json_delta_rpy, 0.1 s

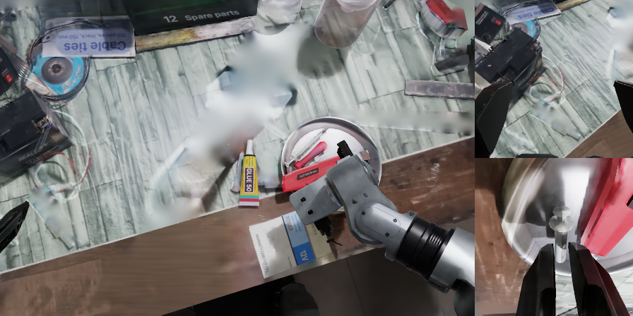R 283 -184 32, 18 -24 -95, 88 48 5, 10. L 219 290 190, 75 -28 -59, -32 -95 5, 82. Camera 159 1 713, 22 -1 -98, 3 -100 1

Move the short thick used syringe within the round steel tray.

{"right": {"position": {"x": 0.0, "y": 0.3, "z": -1.7}, "rotation": {"roll": 0.1, "pitch": -0.1, "yaw": 0.1}, "grip": 0.00}}
